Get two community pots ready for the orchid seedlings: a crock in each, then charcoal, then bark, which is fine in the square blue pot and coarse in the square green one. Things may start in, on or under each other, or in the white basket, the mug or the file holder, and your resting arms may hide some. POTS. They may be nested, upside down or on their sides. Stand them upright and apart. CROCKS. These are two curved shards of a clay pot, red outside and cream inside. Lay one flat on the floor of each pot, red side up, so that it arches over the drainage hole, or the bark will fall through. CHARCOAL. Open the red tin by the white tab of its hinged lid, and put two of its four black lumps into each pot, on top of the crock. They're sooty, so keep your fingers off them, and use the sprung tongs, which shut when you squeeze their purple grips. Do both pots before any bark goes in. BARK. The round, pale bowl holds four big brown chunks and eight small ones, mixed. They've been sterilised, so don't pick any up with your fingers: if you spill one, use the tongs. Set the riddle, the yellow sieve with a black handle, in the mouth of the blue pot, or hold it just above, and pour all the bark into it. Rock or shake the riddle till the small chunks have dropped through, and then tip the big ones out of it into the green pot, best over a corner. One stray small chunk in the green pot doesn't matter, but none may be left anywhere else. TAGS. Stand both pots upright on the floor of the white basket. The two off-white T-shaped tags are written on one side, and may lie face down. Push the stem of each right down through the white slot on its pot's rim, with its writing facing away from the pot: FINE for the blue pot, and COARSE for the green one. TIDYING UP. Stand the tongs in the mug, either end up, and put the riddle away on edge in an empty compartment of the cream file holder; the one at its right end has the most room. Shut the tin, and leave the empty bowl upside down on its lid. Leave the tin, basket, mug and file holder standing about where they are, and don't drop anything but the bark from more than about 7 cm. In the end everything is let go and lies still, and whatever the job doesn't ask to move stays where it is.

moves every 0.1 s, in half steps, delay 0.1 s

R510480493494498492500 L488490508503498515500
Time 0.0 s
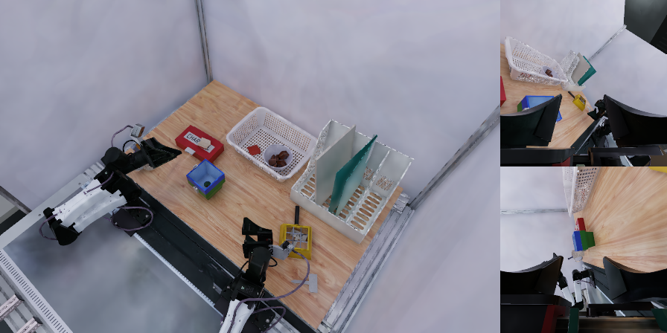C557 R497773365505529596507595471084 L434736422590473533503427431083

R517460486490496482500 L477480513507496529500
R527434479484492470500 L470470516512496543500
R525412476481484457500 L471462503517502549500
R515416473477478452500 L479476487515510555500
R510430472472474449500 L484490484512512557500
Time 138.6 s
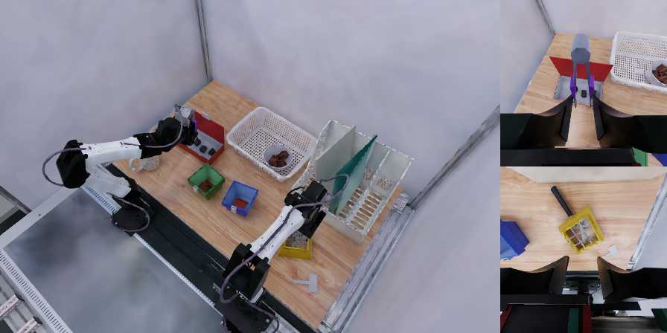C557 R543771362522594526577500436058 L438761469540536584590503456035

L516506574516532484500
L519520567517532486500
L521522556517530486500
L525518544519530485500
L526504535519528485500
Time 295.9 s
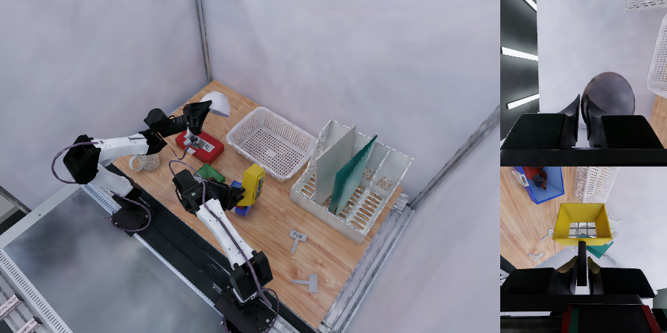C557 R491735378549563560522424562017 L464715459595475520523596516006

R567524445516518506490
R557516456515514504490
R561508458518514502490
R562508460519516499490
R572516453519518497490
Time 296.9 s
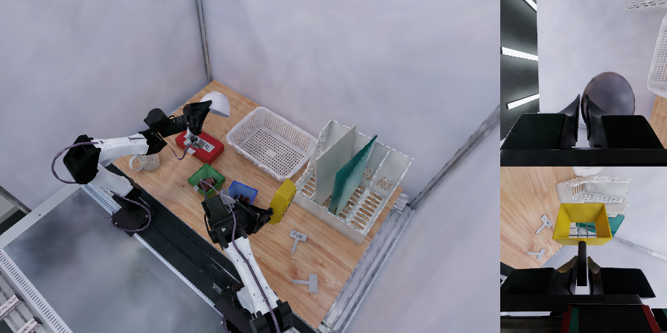C557 R514737359559552562533415541017 L464715459595475520523596516006

R554508468510508486490
R556510472509508484490
R568520466506510481490
R551512475505504487490
R546506483505500487490
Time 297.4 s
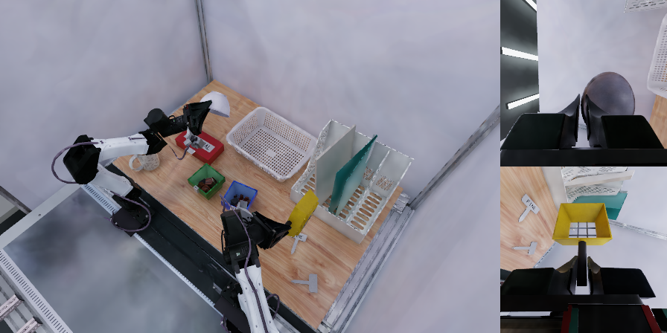C557 R528739348570543558529410531017 L464715459595475520523596516006

R546510493505494487490
R542518498503492491490
R545514496505490489490
R539504512506482491490
R541508521507476493490
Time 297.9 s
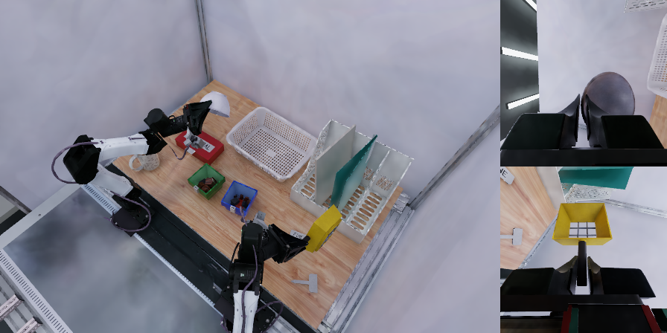C557 R540740337579536549526407527017 L464715459595475520523596516006

R543504521508474494490
R545500535508466494490
R549496544510460493490
R561496558512456489490
R573498571512454489490
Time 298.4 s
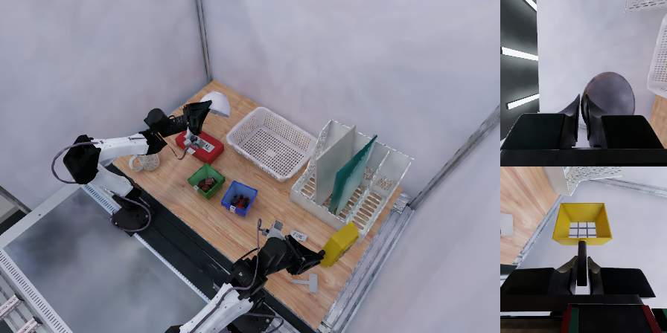C557 R551744327583539540530408526017 L464715459595475520523596516006

R571496580511454488490
R567488599512458485490
R564476609514462478490
R565470613515470475490
R549468590516476477490
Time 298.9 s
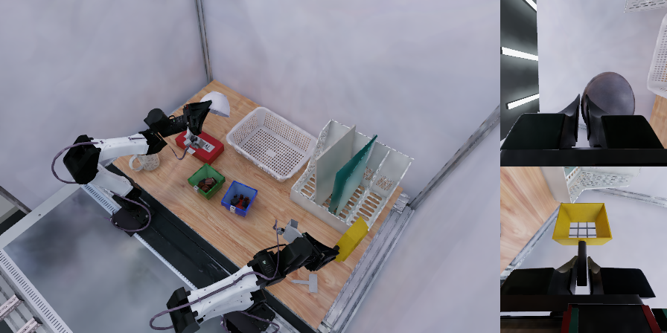C557 R565750336576544548532410531017 L464715459595475520523596516006

R550468580516482477490
R549462573516488477490
R551458574519488478490
R548456574519488478490
R537448557520488479490
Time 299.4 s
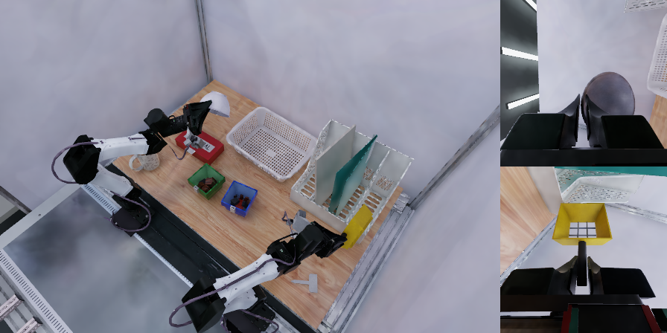C557 R574755347574545550531411534017 L464715459595475520523596516006

R530436552523488477490
R523440552521486478490
R524442556523486480490
R523444555521484481490
R517446554522484483490
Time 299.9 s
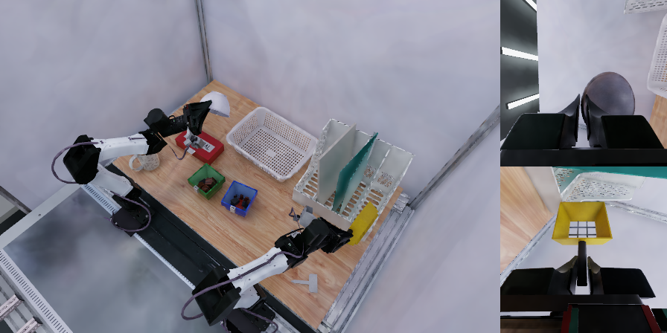C557 R579756350576544548530411534017 L464715459595475520523596516006

R516448552520482484490
R514450553520482484490
R514452553520482484490
R508454550520482484490
R503454547519482485490
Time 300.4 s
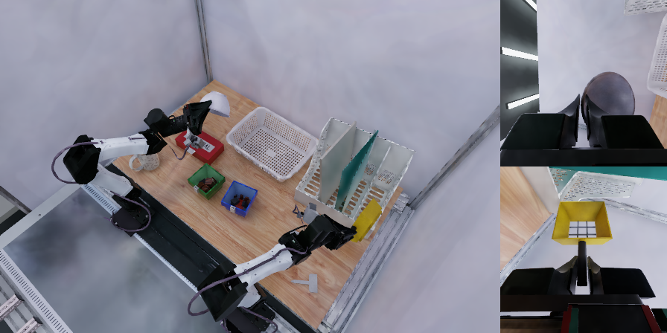C557 R582755352577542548529410533017 L464715459595475520523596516006

R500454543520482487490
R499454542520482487490
R499456542520482487490
R499456542520482487490
R501456540518482488490
R500456539518482488490
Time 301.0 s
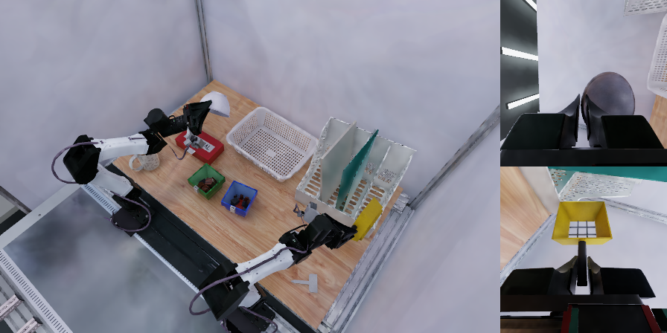C557 R583755353577542548528410533017 L464715459595475520523596516006

R499456537518482488490
R496460534517484489490
R499468523510488490490
R503486501
R504498488
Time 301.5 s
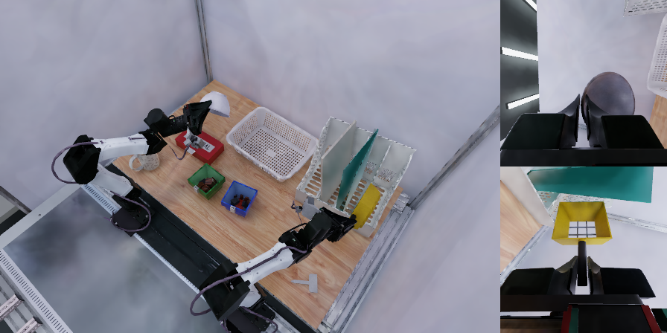C557 R582749360574532559520406526017 L464715459595475520523596516006

R504506485496506501490
R503508486494506502490
R503508486494506502490
R503508486494506502490
R501508487496504501490
R500506490
R500504493
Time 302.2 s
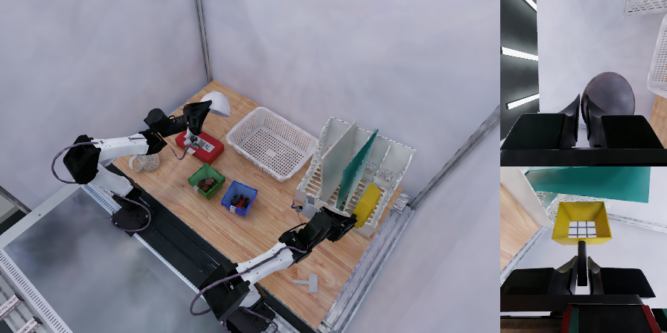C557 R582749360574532559520406526017 L464715459595475520523596516006

R499506496
R498504497
R499504498
R499504498
R500506500
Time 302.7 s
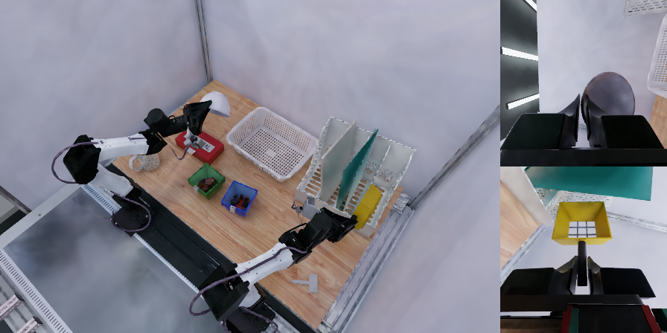C557 R582749359575532558520406527017 L464715459595475520523596516006

R500506500
R498506501
R498506501
R498506501
R498506501
R511510509
R524514518499496503490
R538516527500494500490
R549512532502492499490
R551492540505488494490
R554472543509486489490
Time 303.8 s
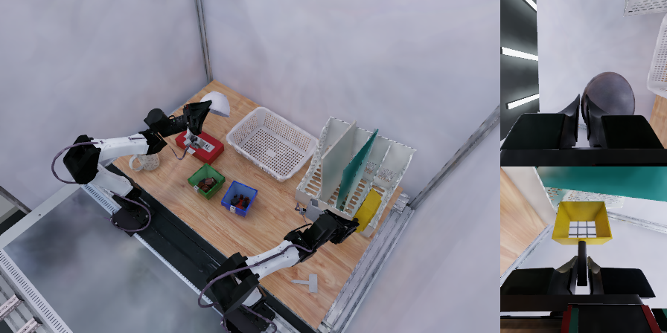C557 R586756360573538557524408530017 L464715459595475520523596516006

R550478546508486490490
R549486547508488490490
R544492550506488491490
R540496552506490491490
R537494555508492490490
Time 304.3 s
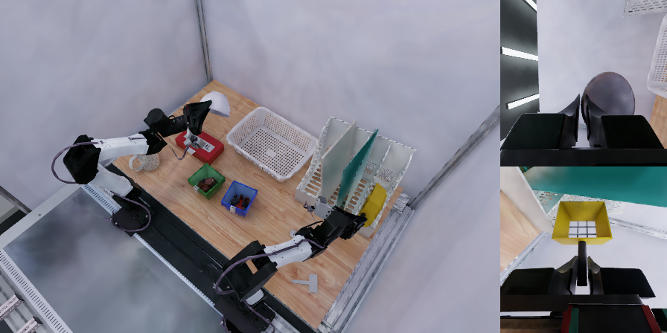C557 R595759366570537560523408531017 L464715459595475520523596516006

R534492557509494489490
R532496554509494489490
R528500556509496489490
R524506546508496490490
R521510541508498490490
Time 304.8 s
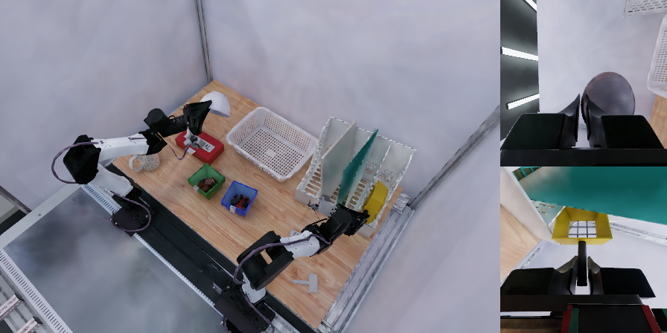C557 R599766372569537562522408531017 L464715459595475520523596516006

R517516532508498490490
R512524525507500493490
R508522519505500494490
R502530513
R498528511
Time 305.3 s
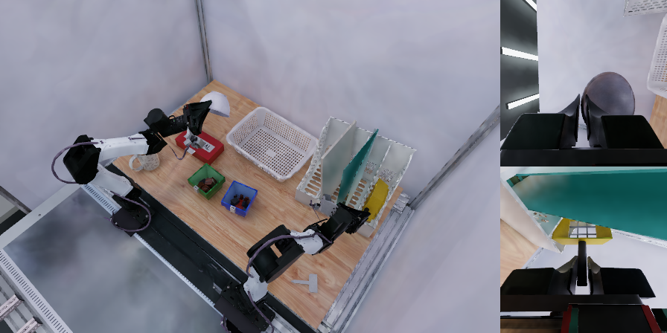C557 R602770375570534563518406530017 L464715459595475520523596516006

R496528512
R496526512
R496518512
R496516512
R496516512
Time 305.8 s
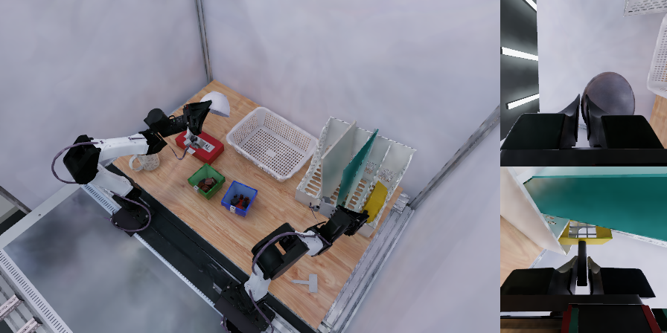C557 R603775375570533563518406529017 L464715459595475520523596516006

R495522513
R495528513
R493522512
R493514512
R495506511
